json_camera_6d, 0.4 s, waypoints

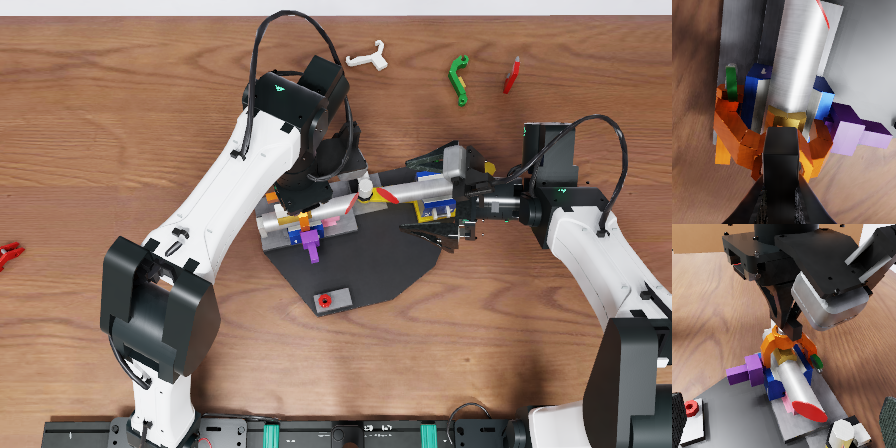R 104 -38 769, -97 -4 25, 13 -93 34, 94. L -54 -40 824, -1 33 94, 42 86 -30, 13. Camera 908, 0 -32 -95
{"right": {"position": [0.104, -0.038, 0.769], "rotation": [-0.222, -0.362, -0.905, 0.131, -0.931, 0.340], "gripper": 0.094}, "left": {"position": [-0.054, -0.040, 0.824], "rotation": [0.906, -0.397, 0.147, 0.423, 0.856, -0.298], "gripper": 0.013}}

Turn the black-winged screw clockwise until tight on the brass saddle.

{"right": {"position": [0.103, -0.038, 0.769], "rotation": [-0.222, -0.362, -0.905, 0.131, -0.931, 0.340], "gripper": 0.095}, "left": {"position": [-0.054, -0.040, 0.824], "rotation": [0.947, -0.300, 0.114, 0.321, 0.894, -0.311], "gripper": 0.000}}
